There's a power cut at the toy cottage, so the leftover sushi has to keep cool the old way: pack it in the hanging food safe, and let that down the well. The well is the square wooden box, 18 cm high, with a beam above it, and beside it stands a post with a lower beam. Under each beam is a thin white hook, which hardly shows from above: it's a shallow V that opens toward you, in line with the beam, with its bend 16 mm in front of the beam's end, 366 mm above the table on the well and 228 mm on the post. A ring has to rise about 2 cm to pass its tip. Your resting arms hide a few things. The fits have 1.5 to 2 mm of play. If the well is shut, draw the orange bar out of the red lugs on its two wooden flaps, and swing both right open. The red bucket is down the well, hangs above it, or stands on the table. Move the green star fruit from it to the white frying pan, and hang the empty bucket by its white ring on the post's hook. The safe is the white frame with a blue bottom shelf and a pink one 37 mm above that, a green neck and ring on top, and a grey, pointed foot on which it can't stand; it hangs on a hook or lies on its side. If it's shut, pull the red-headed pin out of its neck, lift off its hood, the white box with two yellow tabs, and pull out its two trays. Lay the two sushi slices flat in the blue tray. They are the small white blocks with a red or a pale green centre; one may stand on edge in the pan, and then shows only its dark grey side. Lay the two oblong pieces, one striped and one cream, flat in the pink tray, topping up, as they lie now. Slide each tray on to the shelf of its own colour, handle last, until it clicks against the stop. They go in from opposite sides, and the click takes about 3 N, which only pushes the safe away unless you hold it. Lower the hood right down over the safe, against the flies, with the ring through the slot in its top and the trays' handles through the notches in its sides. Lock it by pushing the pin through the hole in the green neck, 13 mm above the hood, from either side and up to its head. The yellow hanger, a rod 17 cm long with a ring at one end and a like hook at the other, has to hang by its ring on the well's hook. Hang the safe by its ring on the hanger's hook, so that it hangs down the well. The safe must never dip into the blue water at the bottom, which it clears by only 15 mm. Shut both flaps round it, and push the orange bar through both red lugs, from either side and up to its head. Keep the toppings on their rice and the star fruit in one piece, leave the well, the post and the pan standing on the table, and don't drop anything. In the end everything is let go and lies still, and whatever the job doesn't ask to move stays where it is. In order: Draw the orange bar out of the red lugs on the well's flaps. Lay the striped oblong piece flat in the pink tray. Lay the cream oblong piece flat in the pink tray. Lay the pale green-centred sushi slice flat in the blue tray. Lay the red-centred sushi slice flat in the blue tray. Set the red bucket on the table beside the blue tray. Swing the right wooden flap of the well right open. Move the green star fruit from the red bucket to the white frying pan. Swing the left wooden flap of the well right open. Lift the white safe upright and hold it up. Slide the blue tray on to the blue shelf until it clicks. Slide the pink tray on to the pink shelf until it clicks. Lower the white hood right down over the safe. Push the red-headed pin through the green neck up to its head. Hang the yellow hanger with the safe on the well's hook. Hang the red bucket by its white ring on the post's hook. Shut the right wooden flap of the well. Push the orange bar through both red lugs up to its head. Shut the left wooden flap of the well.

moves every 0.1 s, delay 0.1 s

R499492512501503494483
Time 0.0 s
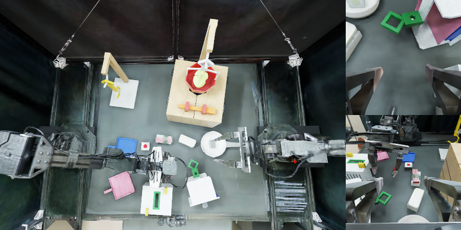C580 R533667246404529498502499400061 L498703227562578487505513599062

R498483524502507489483
R503470534503509484490
R510463537503510481500
R517465533499509478500
R521469531498508476500
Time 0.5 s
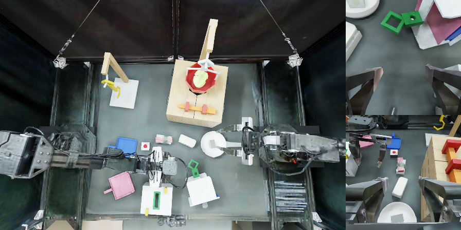C580 R536662257415551508493505400045 L498703227562578487505513599062

R515476531498506476500
R507482533497506477500
R495493537495505477500
R487501540494505478500
R486506538493504481500
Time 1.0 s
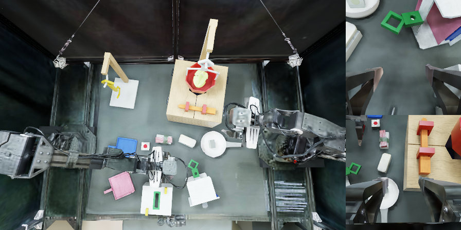C580 R540658271442581511487505401045 L498703227562578487504513599062

R487507533493502484500
R492501521496502492500
R495494510
R497491504
R497490503
